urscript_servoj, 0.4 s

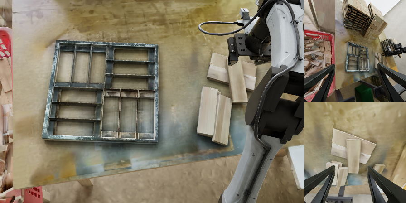R joints -13 133 123 -81 -1 -14, 438 -333 97, -1 1 -100, 1 -100 -1, 75. L joints 41 78 97 -82 46 16, 279 309 353, 70 -35 -62, 1 -87 50, 98. Camera -2 4 852, 38 -9 -92, -3 -100 8
servoj([-0.2356, 2.3222, 2.1542, -1.4079, -0.0096, -0.2479]) # right
rq_move(60) # right
servoj([0.7117, 1.3633, 1.6925, -1.4355, 0.8070, 0.2809]) # left
rq_move(0) # left

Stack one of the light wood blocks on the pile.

servoj([-0.2345, 2.3183, 2.1401, -1.4088, -0.0006, -0.2537]) # right
rq_move(62) # right
